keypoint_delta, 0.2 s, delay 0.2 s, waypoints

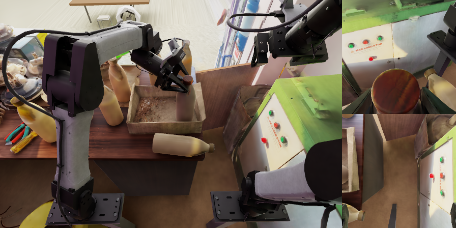R 258 257 373, -1 88 47, 100 0 2, 98. L 45 367 415, 85 38 -37, -40 -1 -92, 46. Camera 568, -1 78 62, 100 2 0

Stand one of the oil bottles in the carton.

R500500500 L500499500519498540483497458
